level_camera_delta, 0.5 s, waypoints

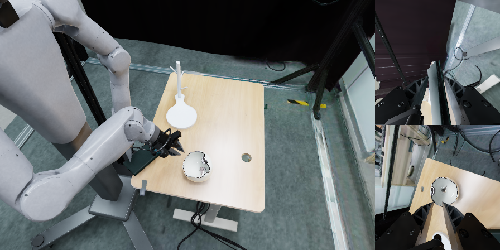R -22 765 437, 64 77 -2, -75 62 -24, 18. L -260 943 497, 27 27 -93, -7 96 26, 34. Camera 953, 0 80 60, 100 0 0

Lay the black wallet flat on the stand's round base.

R500500500500500500501 L502480498500500500474
